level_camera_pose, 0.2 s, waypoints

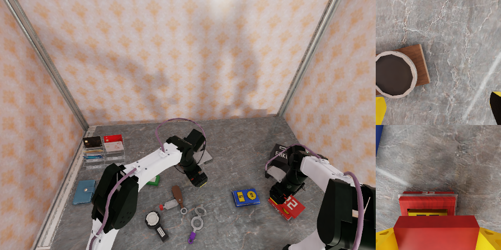R 376 747 323, 0 100 -1, 82 1 57, 64. L 21 722 411, 25 96 15, 52 0 -85, 93. Camera 800, -1 72 69, 100 1 0
R594687331500600499582501557064 L505680353525596515552500415093

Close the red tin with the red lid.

R592688331497600492583507556059
